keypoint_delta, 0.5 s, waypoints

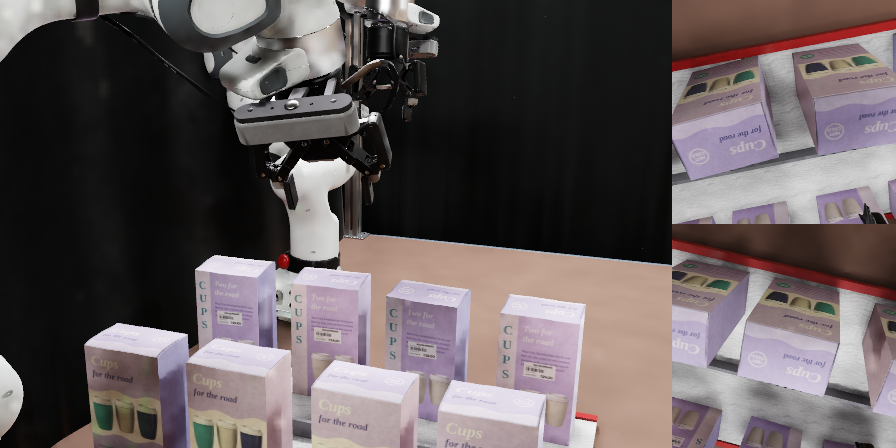R -5 259 929, 16 95 27, -98 12 18, 81. L 87 264 1493, -4 95 -30, 86 -12 -49, 81. Camera 771, 0 29 96, 100 0 0

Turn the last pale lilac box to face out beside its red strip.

R428407490490505502497485533 L546406518485504504480485477
